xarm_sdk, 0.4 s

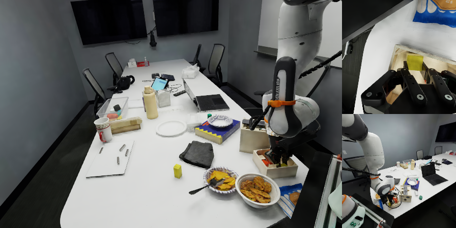R 230 -180 38, -22 -2 -98, 49 87 -12, 31. Camera 109 562 630, 66 -62 -43, -72 -69 -10
arm.set_servo_cartesian([230.4, -179.8, 37.8, -172.7, -10.4, 149.4])
arm.set_gripper_position(299)

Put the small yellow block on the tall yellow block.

arm.set_servo_cartesian([226.6, -176.7, 99.7, -172.8, -10.7, 149.4])
arm.set_gripper_position(0)
